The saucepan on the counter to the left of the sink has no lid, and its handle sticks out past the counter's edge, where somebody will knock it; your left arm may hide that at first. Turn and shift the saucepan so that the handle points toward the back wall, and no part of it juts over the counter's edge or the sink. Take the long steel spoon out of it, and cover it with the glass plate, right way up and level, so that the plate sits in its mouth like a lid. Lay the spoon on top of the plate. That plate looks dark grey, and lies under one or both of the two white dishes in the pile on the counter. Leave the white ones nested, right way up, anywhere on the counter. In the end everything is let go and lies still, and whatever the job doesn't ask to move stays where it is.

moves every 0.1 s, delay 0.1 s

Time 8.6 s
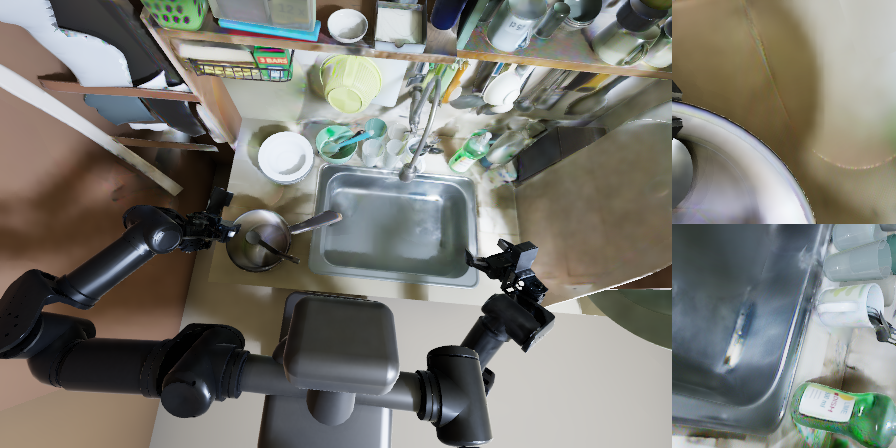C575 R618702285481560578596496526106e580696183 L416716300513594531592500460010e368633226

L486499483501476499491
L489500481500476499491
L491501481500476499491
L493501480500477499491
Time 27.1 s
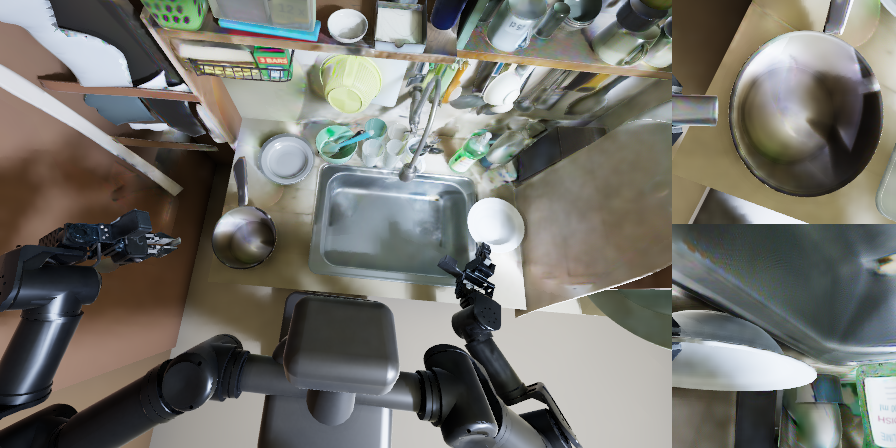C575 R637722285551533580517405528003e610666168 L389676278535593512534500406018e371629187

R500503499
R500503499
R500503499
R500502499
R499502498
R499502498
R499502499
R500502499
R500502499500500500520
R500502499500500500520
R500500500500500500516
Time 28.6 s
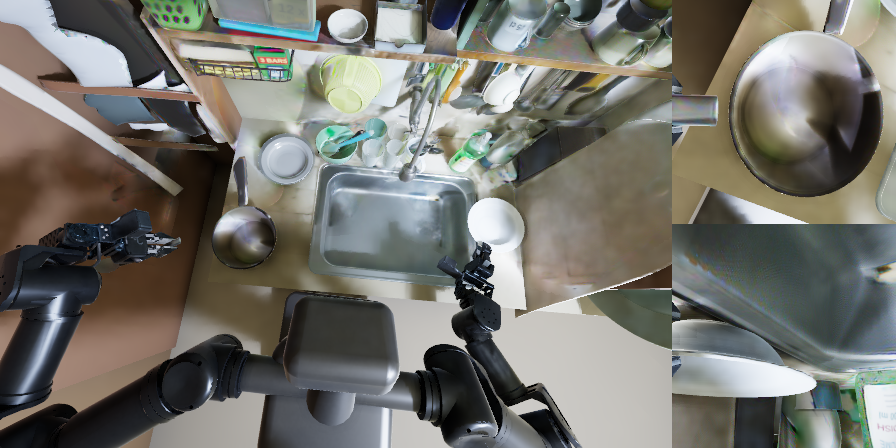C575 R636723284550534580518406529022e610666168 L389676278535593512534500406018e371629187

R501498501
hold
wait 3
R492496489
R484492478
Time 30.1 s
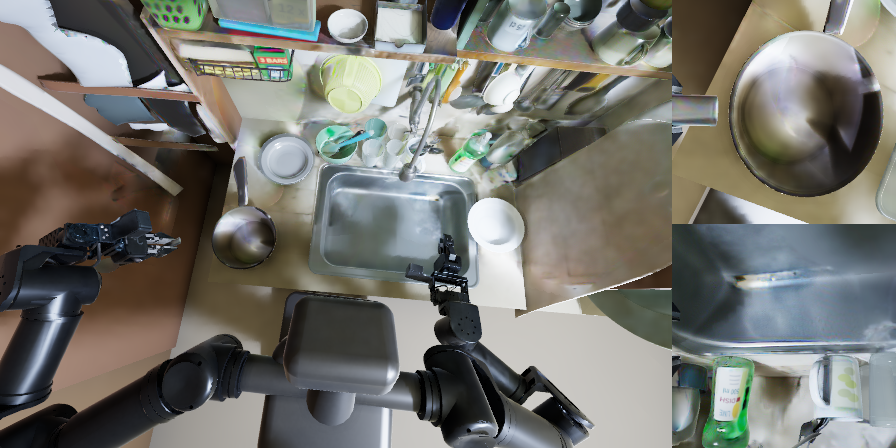C575 R593711291519537591506407537022e616661173 L389676278535593512534500406018e371629187

R432492524501481501500
R433494524501481500500
R432497524500482501500
R433496524501482501500
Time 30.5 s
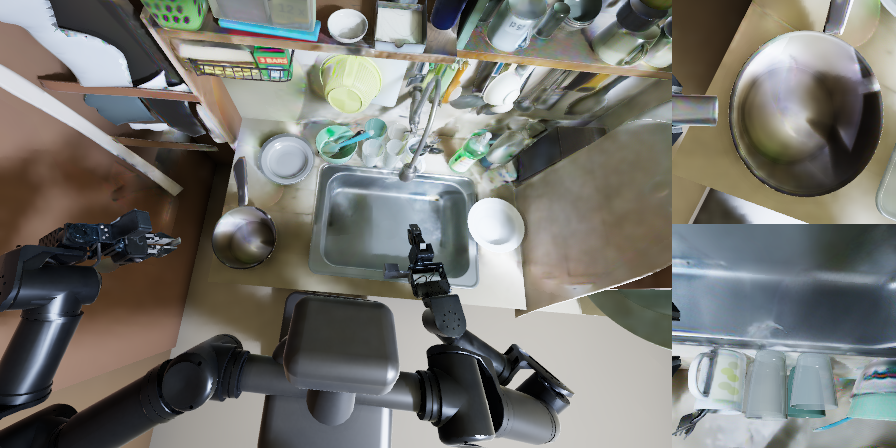C575 R565710300493539592496408538022e615669184 L389676278535593512534500406018e371629187

R433496525502482502500
R434496526502482501500
R435497528502483501500
R435498531503484502500e470529537
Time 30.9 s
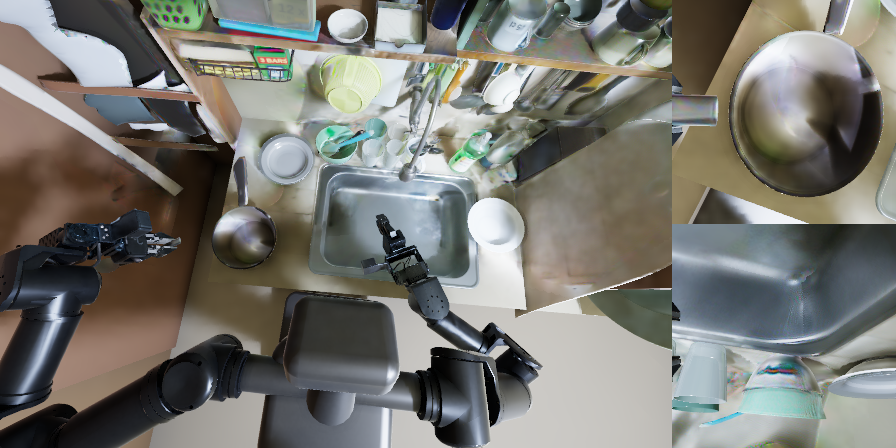C575 R538710309468538587487408536022e608680195 L389676278535593512534500406018e371629187

R436501533504485502500e466527540
R437503535504486503500
R438504537504486503495
R439505538504487503495
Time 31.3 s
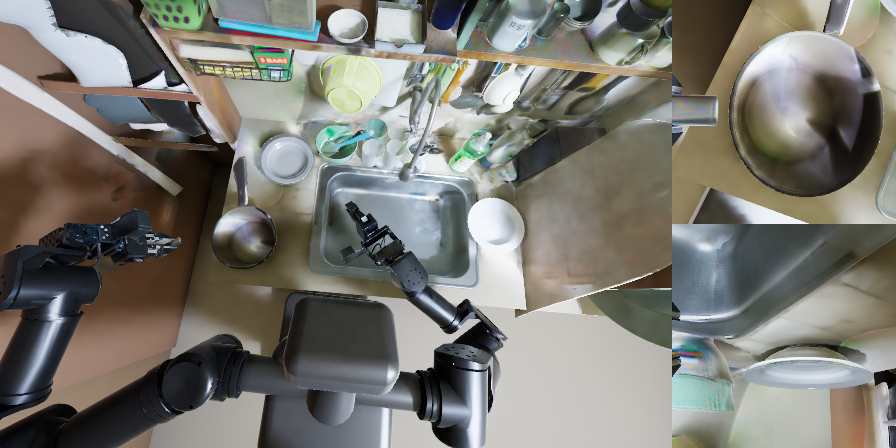C575 R512713321449534579482406528021e595689211 L389676278535593512534500406018e371629187

R440505538505488503494
R441506537504488503500
R451505533503491502500
R461504531502495501500
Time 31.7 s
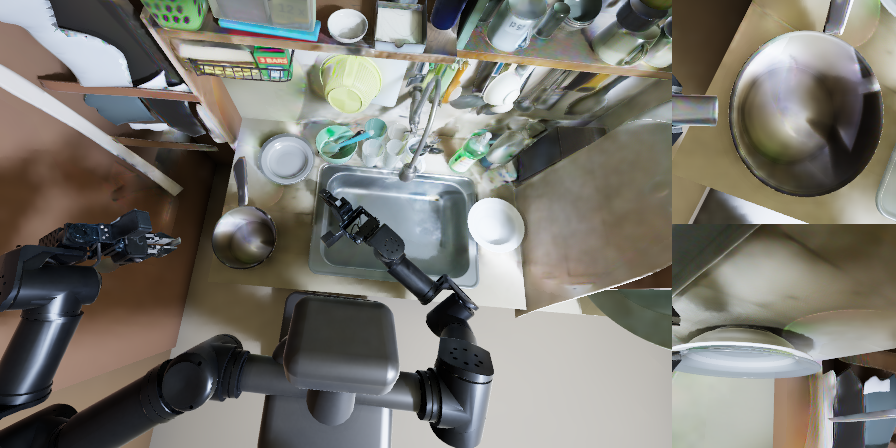C575 R489717335435527570482404520016e581691230 L389676278535593512534500406018e371629187

R470503524
R476502520
R487500511
R494499503
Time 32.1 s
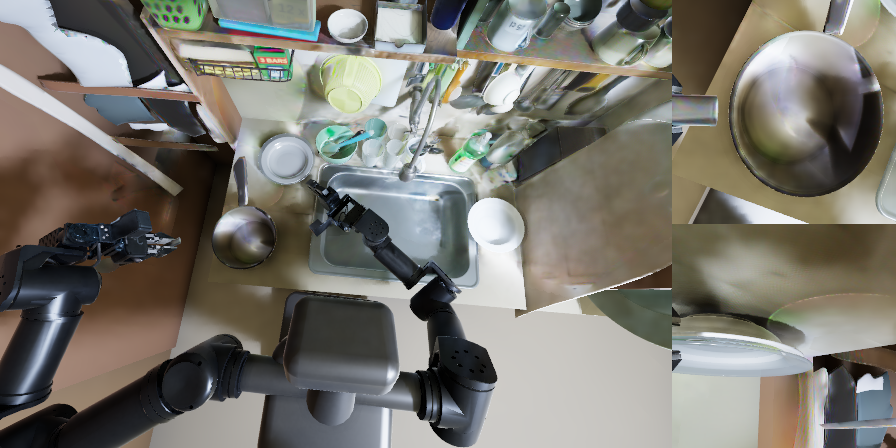C575 R479719344432526569482404519015e570690240 L389676278535593512534500406018e371629187

R498499500
R498499500
R498499500
R498499500
R498499500
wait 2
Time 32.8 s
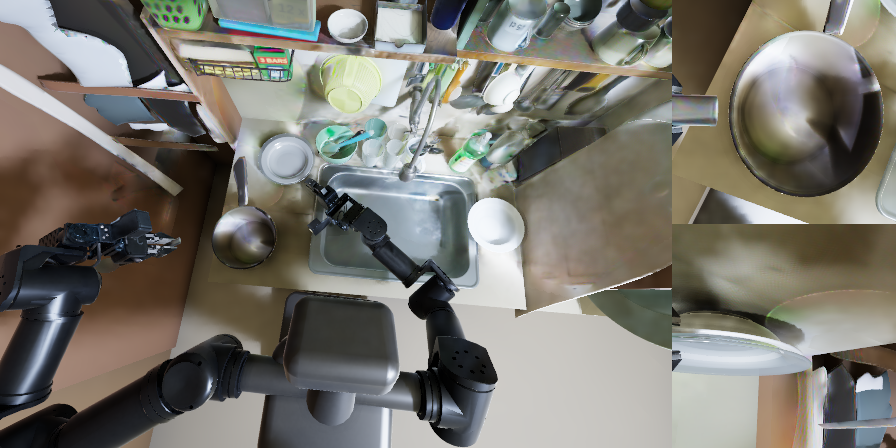C575 R478719344432526569482403519015e569689241 L389676278535593512534500406018e371629187

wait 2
R500500505
R499500510
R499500513
R498500513
R495500511
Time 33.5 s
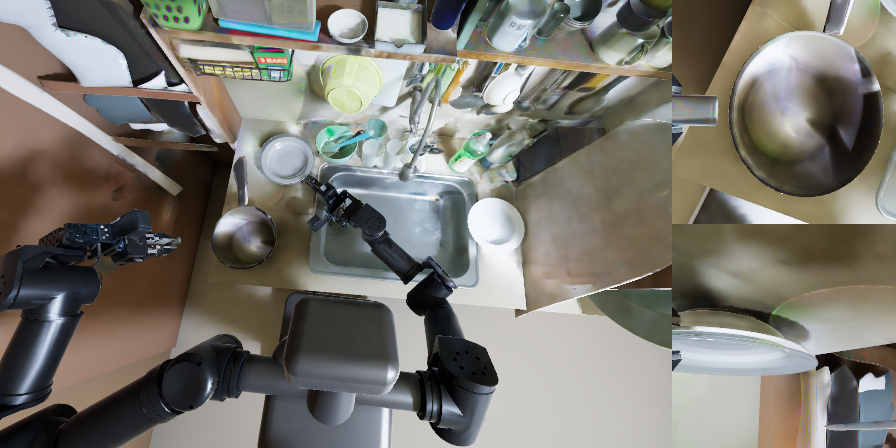C575 R478720348432526569482403519015e567688244 L389676278535593512534500406018e371629187

R492500510e494491514
R490500509e493490514
R491501510
R495500506
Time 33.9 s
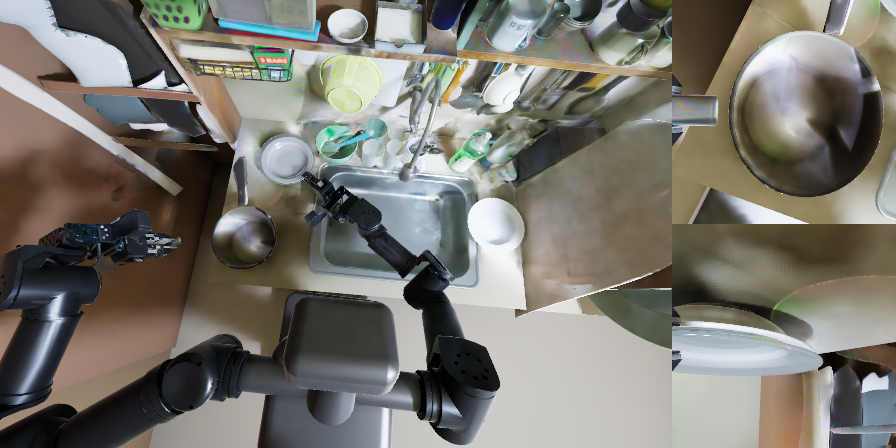C575 R475720352432526569482403519015e564685248 L389676278535593512534500406018e371629187

R498499502
R500500500500500500484
R500500500500500500484
R500499500500500500492
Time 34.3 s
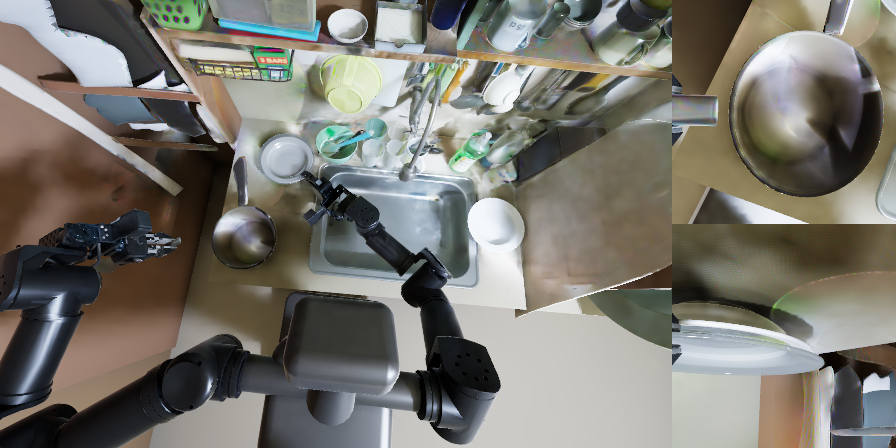C575 R474720353432526569481404519006e563684250 L389676278535593512534500406018e371629187

hold
hold
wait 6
R499486496
R498473492
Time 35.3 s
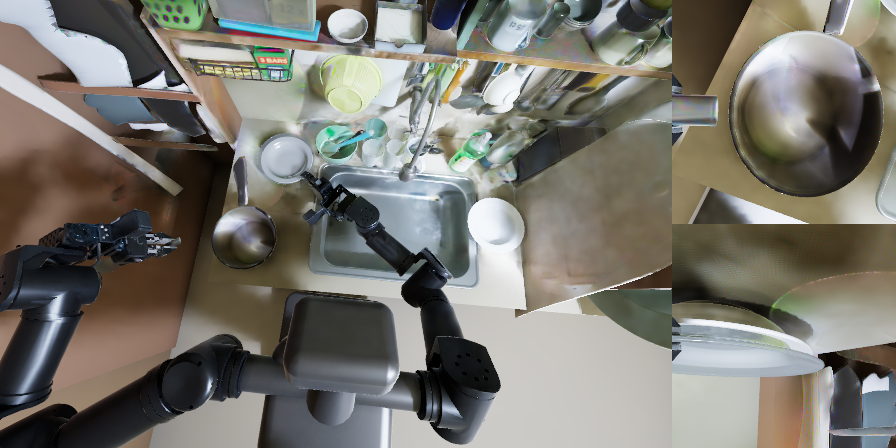C575 R474720352432527568481404519004e563684249 L389676278535593512534500406018e371629187

R496459486
R497455482501499501497
R497455467501495501497e527499492
R497458454500491500497e532499490
